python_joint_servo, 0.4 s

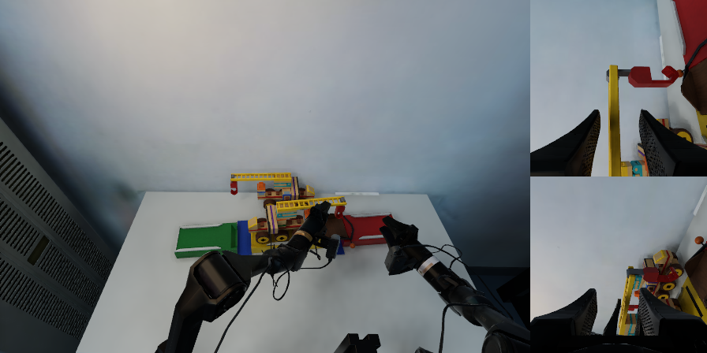R joints -23 73 -18 -58 -62 -62, 322 -248 227, 90 44 -7, -4 -9 -99, 40. L joints -49 114 -66 -21 -39 100, 406 -96 187, 81 -57 -11, -12 2 -99, 38. Camera -112 80 872, 70 2 -72, 1 -100 -1
right.servo_j([-0.404, 1.278, -0.320, -1.012, -1.078, -1.076])
right.gripper.move(0.040)
left.servo_j([-0.847, 1.992, -1.153, -0.369, -0.683, 1.751])
left.gripper.move(0.038)

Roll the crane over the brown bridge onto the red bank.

right.servo_j([-0.013, 1.384, -0.377, -0.398, -1.062, -0.870])
left.servo_j([-0.858, 1.623, -0.793, -0.385, -0.693, 1.762])
left.gripper.move(0.040)
